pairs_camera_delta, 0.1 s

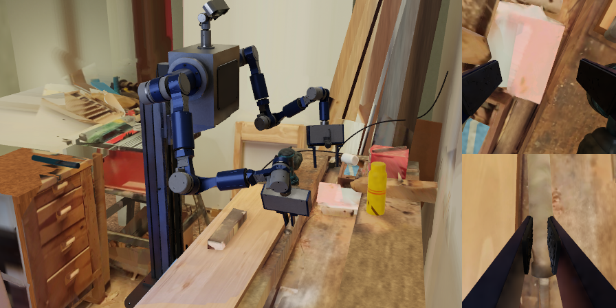R 203 237 1589, 18 68 71, 93 12 -35, 14. L 411 46 1999, 4 100 2, -100 4 -7, 86. Base. Camera 884, 0 -94 -34

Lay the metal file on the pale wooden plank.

R: position x=-46 y=-4 z=-23 rotation rx=+0.0 ry=+0.0 rz=-0.1 grip=-14 | L: position x=+35 y=-14 z=+41 rotation rx=-1.2 ry=-5.1 rz=-2.3 grip=-1 | base forward=+0 left=+0 turn_left=+0.0
